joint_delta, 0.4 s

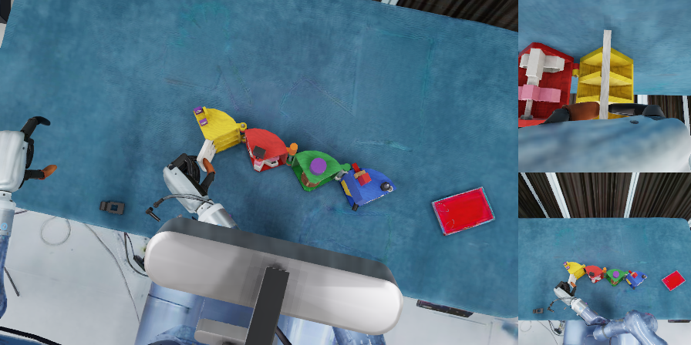R joints 89 -125 9 -63 -45 59 -110, 402 169 103, 85 -16 -51, 16 99 -5, 8, tips 4 104 103, -8 114 130, -13 79 74, -29 85 66, -47 88 59. L joints -14 -58 8 -106 68 94 3, 332 441 225, 46 -38 -80, 89 23 40, 77, tips 1 85 130, 13 154 135, 23 76 92, 36 81 76, 55 87 71. Camera 216 -5 1103, 18 4 -98, 23 -97 0

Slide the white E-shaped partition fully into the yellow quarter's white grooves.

R519505481508512505522492t500500500i500500500l500500500 L500500500500500500500507t500500500i500500500m500500500
